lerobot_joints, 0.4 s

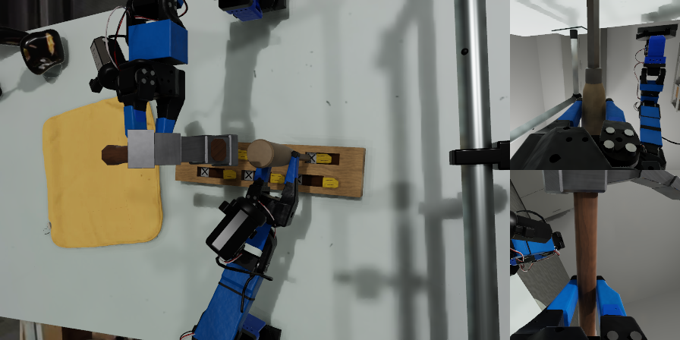R joints 2 -20 -11 32 -16, -5 -33 359, -3 100 0, 33 1 94, 16. L joints 10 8 12 -16 92, -100 -26 179, -30 -95 -8, 95 -30 1, 29. Camera -273 -21 699, 38 2 -93, -92 -3 -38
{"right_j1.pos": 2.1, "right_j2.pos": -20.4, "right_j3.pos": -11.4, "right_j4.pos": 31.9, "right_j5.pos": -16.4, "right_grip.pos": 14, "left_j1.pos": 10.2, "left_j2.pos": 8.4, "left_j3.pos": 12.4, "left_j4.pos": -16.4, "left_j5.pos": 92.2, "left_grip.pos": 25}

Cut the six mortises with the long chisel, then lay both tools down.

{"right_j1.pos": 2.1, "right_j2.pos": -29.1, "right_j3.pos": 21.5, "right_j4.pos": 7.5, "right_j5.pos": -1.2, "right_grip.pos": 0, "left_j1.pos": 10.6, "left_j2.pos": 7.5, "left_j3.pos": 10.3, "left_j4.pos": -12.0, "left_j5.pos": 92.2, "left_grip.pos": 0}
